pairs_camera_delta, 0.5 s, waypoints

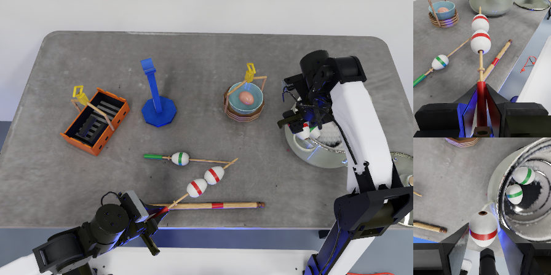R 250 -25 757, 1 40 92, 94 -31 12, 41. L -110 184 713, 63 -14 77, 59 72 -36, 13. Camera 852, 2 -45 -89

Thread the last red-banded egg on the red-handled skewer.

R: position x=-22 y=+6 z=+0 rotation rx=-0.2 ry=-8.7 rz=-21.2 grip=-41 | L: grip=-13
